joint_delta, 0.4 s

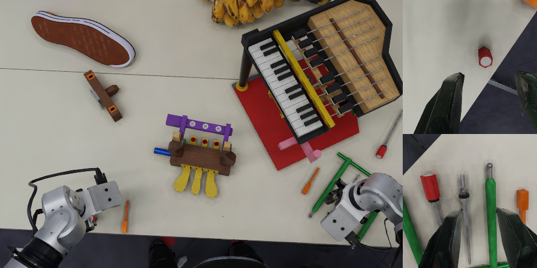R joints -31 -90 34 -1 0 -39 72, 203 -251 54, -4 17 -98, 69 71 9, 32. L joints -15 100 -17 -28 -21 51 -65, 192 279 67, 2 -1 -100, -93 -38 -1, 44. Camera 87 38 933, 31 0 -95, -2 -100 0

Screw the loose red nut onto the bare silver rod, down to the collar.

R477501502499459509527501 L529518515506479490517501
